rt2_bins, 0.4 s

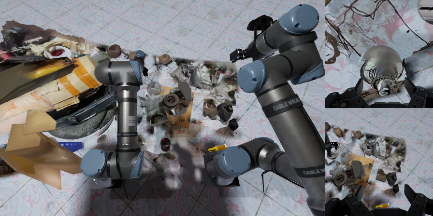R 376 -350 673, 46 2 -89, 3 -100 0, 88. L 746 266 71, -14 35 -93, -94 -34 1, 87. Camera -175 -6 1206, 51 1 -86, -1 -100 -2

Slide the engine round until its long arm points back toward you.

0 128 128 128 128 128 128 0 131 122 146 128 128 128 0
